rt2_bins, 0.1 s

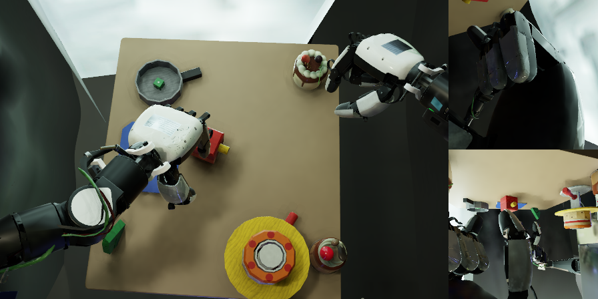R 530 -187 101, -31 86 -40, -93 -36 -4, 25, tips 43 99 65, 46 48 71, 22 75 5, 35 74 -9, 46 75 -28. L 388 46 95, -23 -75 -62, 96 -29 -1, 55, tips 37 -114 75, 39 -34 77, 22 -73 14, 36 -74 -2, 50 -73 -16. Camera 174 10 870, 31 -1 -95, 5 -100 3

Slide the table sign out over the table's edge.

0 145 126 126 131 130 111 167 128 128 128 128 128 128 128 128 128 128 128 128 128 128 128 138 138 120 122 129 141 91 128 128 128 128 128 128 128 128 128 128 128 128 128 128 128
